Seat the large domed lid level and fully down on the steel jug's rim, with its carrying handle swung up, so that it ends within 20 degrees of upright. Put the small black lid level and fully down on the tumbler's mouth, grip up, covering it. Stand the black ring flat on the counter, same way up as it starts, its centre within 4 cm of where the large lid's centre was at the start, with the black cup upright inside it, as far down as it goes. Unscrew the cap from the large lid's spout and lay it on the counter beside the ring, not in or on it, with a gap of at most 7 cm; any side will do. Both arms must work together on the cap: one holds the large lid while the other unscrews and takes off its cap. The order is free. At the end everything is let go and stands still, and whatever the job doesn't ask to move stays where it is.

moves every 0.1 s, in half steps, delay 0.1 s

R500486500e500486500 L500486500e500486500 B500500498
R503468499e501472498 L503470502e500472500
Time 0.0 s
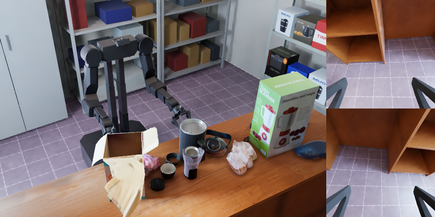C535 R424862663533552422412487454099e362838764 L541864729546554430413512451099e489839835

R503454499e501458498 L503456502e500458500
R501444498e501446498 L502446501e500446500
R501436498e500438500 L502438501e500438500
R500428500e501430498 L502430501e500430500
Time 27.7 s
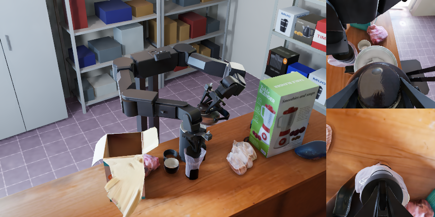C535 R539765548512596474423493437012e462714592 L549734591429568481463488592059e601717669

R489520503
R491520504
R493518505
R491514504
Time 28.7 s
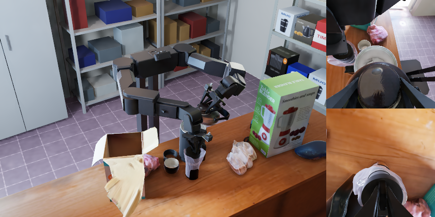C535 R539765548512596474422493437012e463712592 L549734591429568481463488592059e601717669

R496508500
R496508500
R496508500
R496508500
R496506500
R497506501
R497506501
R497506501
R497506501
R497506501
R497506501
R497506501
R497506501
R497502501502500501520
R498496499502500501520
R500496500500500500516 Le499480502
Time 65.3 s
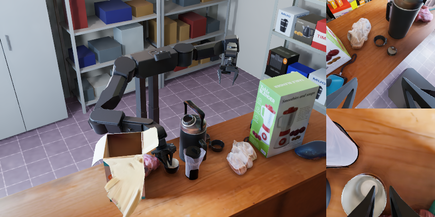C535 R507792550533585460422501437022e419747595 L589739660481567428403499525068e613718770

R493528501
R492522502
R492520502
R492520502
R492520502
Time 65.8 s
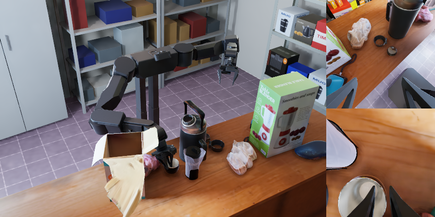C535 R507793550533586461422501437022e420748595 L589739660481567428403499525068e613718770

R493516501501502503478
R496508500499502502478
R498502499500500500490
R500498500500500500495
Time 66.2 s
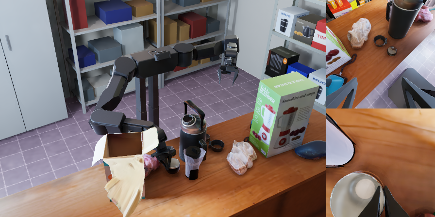C535 R507795551532586461422501437006e420748595 L589739660481567428403499525068e613718770

R498498499500500500495
R498498499500500500495
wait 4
R493480508
R489458517
R482430536498496499495
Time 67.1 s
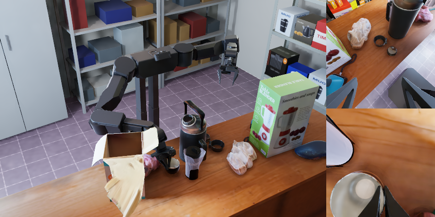C535 R506795552530588463421501439006e418747595 L589739660481567428403499525068e613718770

R477408549495490497495
R477418583491470495495
R477442615491456495495
R477466645496452498495
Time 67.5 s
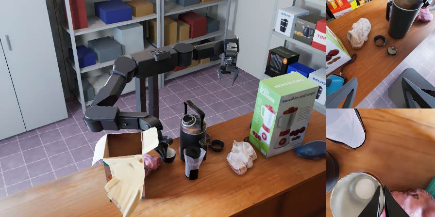C535 R501784566536587465431499427006e410743597 L589739660481567428403499525068e613718770

R482476652499450497495
R498478657501452498495
R506474652498458499495e486506508
R532472645496464498495e533516486
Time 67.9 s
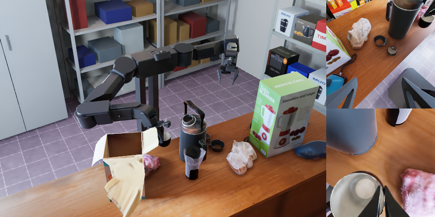C535 R499781593543587477455499411006e405743600 L589739660481567428403499525068e613718770

R553472641497470496495
R593468629498478495495
R611464614497486494495
R630460578495498493495e711462452
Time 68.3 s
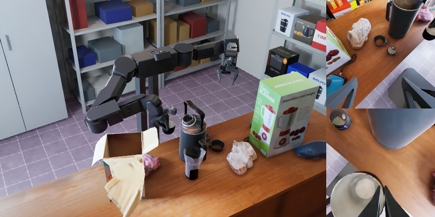C535 R513778614545587480461500408006e425745595 L589739660481567428403499525068e613718770

R635466554495510497495e714436472
R639472513491522500495
R646480487494532499495
R639490455495544502495e653438529
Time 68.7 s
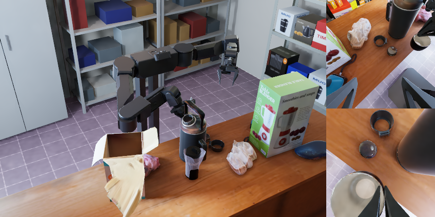C535 R539775622544586474449500414006e462739592 L589739660481567428403499525068e613718770

R636490436493550501495e636438538
R618498410492552502495
R603512397495556502495
R565524394496552503495
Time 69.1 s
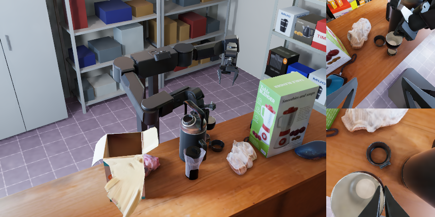C535 R563776608532585458423497436006e485734599 L589739660481567428403499525068e613718770

R540528403499542502495
R516540442502524501495
R504546472504512502495e508524507
R504526497e504506505
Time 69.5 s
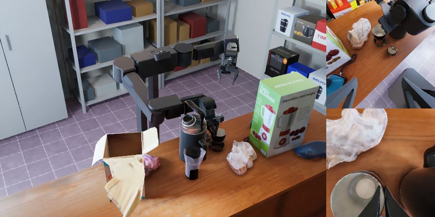C535 R568784594523585452412496452006e491737602 L589739660481567428403499525068e613718770

R505500503
R506490501
R505490503
R505490503
R504492502
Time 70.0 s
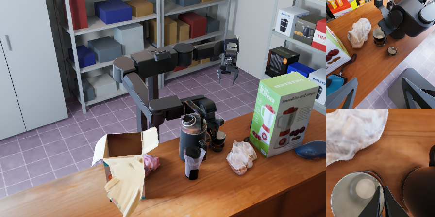C535 R568785595522586453412496452006e492738603 L589739660481567428403499525068e613718770

R502494501
R500494500
R500494500
R501494498
R503494499
R500494500
R500496500
R502496501
hold
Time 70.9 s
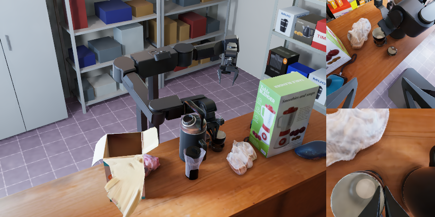C535 R568785595522585453412496452006e492738603 L589739660481567428403499525068e613718770

hold
R500512500
R499526502501500498495
R498538504
R494550506
R495544502
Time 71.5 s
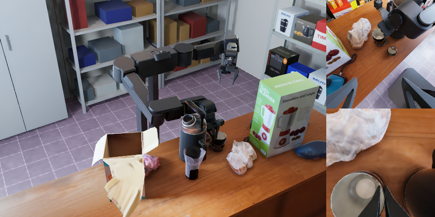C535 R569788595524585452413496451006e492741603 L589739660481567428403499525068e613718770

R496534498
R496528498
R497528501
R497524501
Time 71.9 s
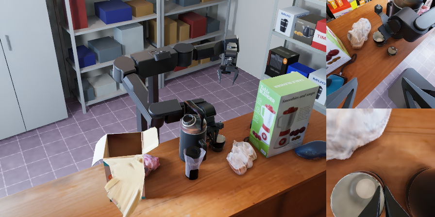C535 R569792595523585452413496451006e491745604 L589739660481567428403499525068e613718770

R497516501
R497510501
R497510501
R497510501
R499510502
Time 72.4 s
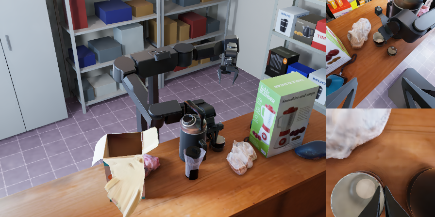C535 R569793595523585452413497451006e491746604 L589739660481567428403499525068e613718770

R497510501
R497506501
R497506501
R497506501
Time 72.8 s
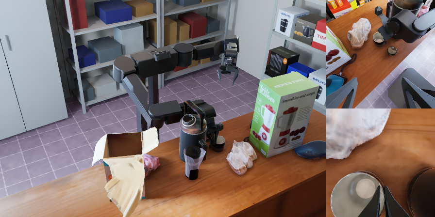C535 R569793595523585453413497452006e491747604 L589739660481567428403499525068e613718770

R497506501
R497506501
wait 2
R498500499502500501518
R498496499502500501518
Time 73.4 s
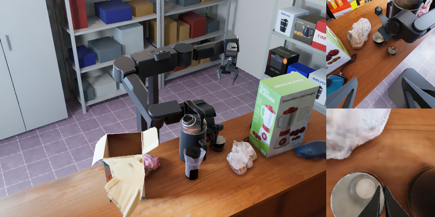C535 R569794595524585453412497452007e491747604 L589739660481567428403499525068e613718770

R498496499500500500515
R501488498
R502470501
R501454503
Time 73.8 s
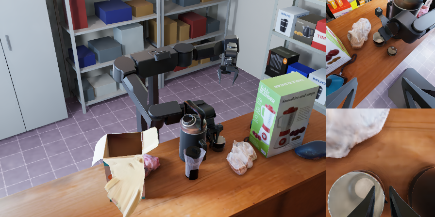C535 R568795596522586454412497453022e491746604 L589739660481567428403499525068e613718770

R494434519498490499500
R488416534497482496500
R467432564498466495500
R446460582499456497500
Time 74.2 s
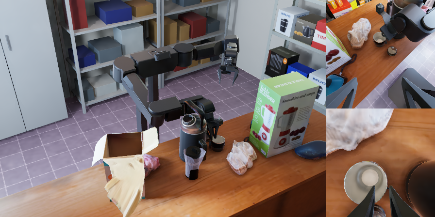C535 R566786603527586457417498444022e489741602 L589739660481567428403499525068e613718770

R433468596502450501500
R439458603503448499500
R437422577499452493500
R428400552496456491500
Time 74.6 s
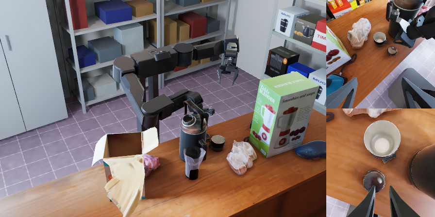C535 R555782621538588470439500421022e479737597 L589739660481567428403499525068e613718770

R424400522493462487500e408426463
R424410513493464484500e397438468
R433434509493472487500
R445452509496478491500
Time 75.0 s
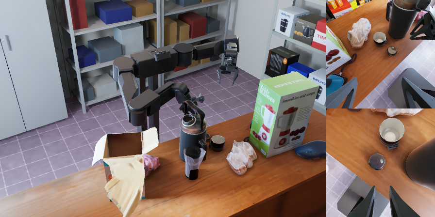C535 R542769624549584478458501409022e466730591 L589739660481567428403499525068e613718770

R468468508496486495500
R483476502
R492482502
R493482501
